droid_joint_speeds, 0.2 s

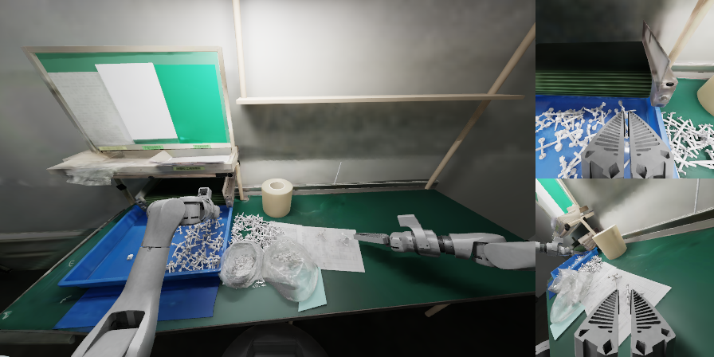R joints 46 -78 -160 -71 104 19 60, 477 -374 76, 49 72 -49, 56 -69 -45, 26. L joints 43 15 -5 -117 -46 78 38, 626 306 88, 69 11 -71, 12 -99 -4, 8. Base. Camera 53 25 653, 85 0 -53, -1 -100 -1

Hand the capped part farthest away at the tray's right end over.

[0.53, -0.24, -0.16, -0.15, -0.27, -0.24, -0.04, 0.78, 0.10, 0.21, -0.08, -0.27, -1.15, 0.08, 0.95, 0.98, 0.000, 0.000, 0.00]
